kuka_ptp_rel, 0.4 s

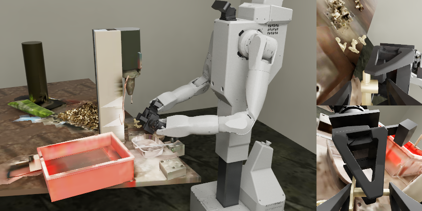R joints -1 -28 21 90 2 24 35, 551 -82 109, 48 87 -9, 78 -38 50, 48. L joints 19 18 -34 -77 47 47 46, 554 -78 107, 2 -97 -24, -57 -21 80, 44. Torso joints -226. Base. Head -6 56. Camera 1100 1684 888, -31 -89 -34, -94 33 0

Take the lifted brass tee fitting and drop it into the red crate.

R: GRIP(3.6)
L: PTP_REL {A1 0.07, A2 0.00, A3 0.00, A4 0.00, A5 -0.15, A6 -0.31, A7 -0.04}
L: GRIP(0.0)
